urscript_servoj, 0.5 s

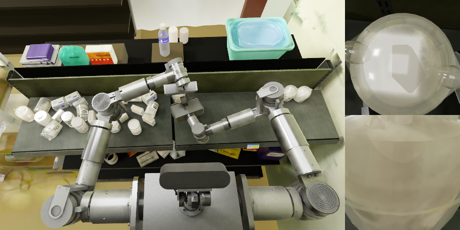R joints -7 97 -17 -95 3 81 104, 562 16 108, 91 33 -24, 34 -94 0, 70. L joints -10 102 -4 -58 108 -90 105, 560 17 152, 45 4 -89, 10 -100 1, 72. Camera -47 39 1086, 45 1 -89, -2 -100 -2
servoj([-0.1144, 1.6891, -0.3039, -1.6617, 0.0596, 1.4102, 1.8183]) # right
rq_move(33) # right
servoj([-0.1751, 1.7882, -0.0706, -1.0044, 1.8910, -1.5645, 1.8339]) # left
rq_move(25) # left

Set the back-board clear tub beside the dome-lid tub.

servoj([-0.1144, 1.6889, -0.3037, -1.6620, 0.0598, 1.4102, 1.8168]) # right
rq_move(51) # right
servoj([-0.1751, 1.7882, -0.0706, -1.0045, 1.8907, -1.5645, 1.8397]) # left
rq_move(0) # left
